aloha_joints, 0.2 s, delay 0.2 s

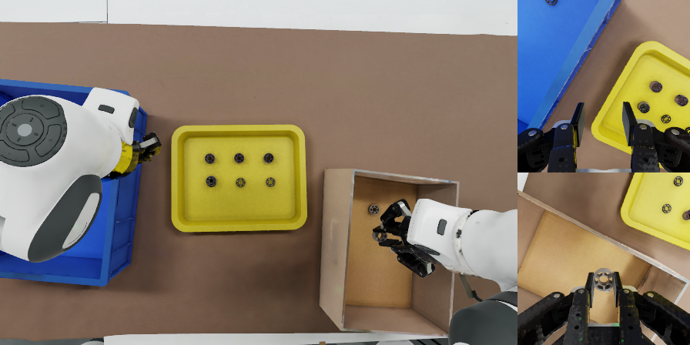R joints 32 -28 -16 -137 7 112 -96, 385 -264 224, -6 23 -97, 93 37 3, 25. L joints -16 0 -13 -110 3 112 -52, 530 214 206, 2 3 -100, 48 -88 -1, 40. Camera 457 2 862, 8 -4 -100, 0 -100 4
[-0.277, 0.005, -0.228, -1.919, 0.048, 1.954, -0.916, 0.46, 0.555, -0.494, -0.283, -2.395, 0.117, 1.954, -1.675, 0.29]

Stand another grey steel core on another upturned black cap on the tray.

[-0.209, -0.079, -0.159, -1.965, -0.013, 1.902, -1.042, 0.46, 0.663, -0.266, -0.269, -2.182, 0.125, 1.902, -1.808, 0.00]
